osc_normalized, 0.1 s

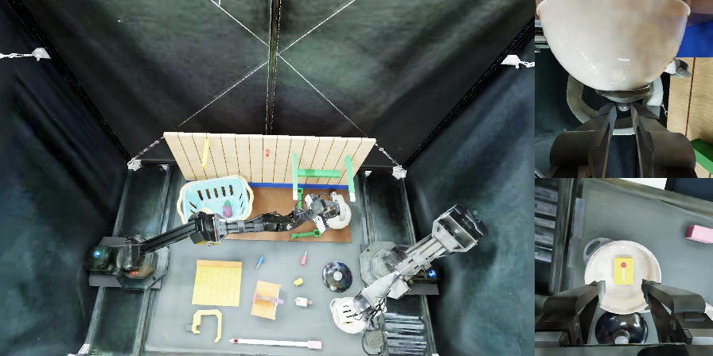R -169 -307 99, -21 -4 -98, -20 98 0, 43. L 219 -278 102, 38 -91 -14, 92 38 1, 14. Camera -216 12 1228, 44 -1 -90, 2 -100 2

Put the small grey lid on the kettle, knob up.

[0.000, 0.000, 0.000, 0.000, 0.000, 0.000, -0.38, 0.000, -0.010, 0.011, 0.000, 0.000, 0.000, 1.00]
